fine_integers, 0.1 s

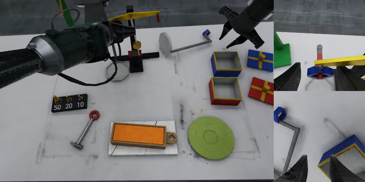R 498 -284 82, 19 24 -95, -73 -62 -30, 29. L 450 100 198, 80 3 -59, 4 -100 0, 47. Camera 17 -2 569, 52 5 -85, -2 -100 -7
49846,-28411,8207,-25800,11826,-1142,2881,44971,9996,19823,-27895,-611,-14094,4673

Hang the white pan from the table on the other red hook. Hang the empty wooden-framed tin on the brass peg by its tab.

50779,-25048,8275,-24384,12816,-504,2820,43666,9929,19752,-27870,-651,-14082,4742
